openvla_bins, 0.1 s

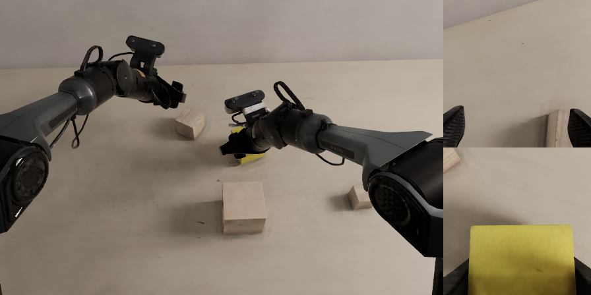R 60 -12 782, -18 13 98, 92 -32 21, 60. L -136 -132 783, 24 -7 97, 93 30 -21, 85. Camera 684, 0 -56 -83

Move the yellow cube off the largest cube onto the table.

128 128 127 128 128 128 49 128 128 128 128 128 128 218
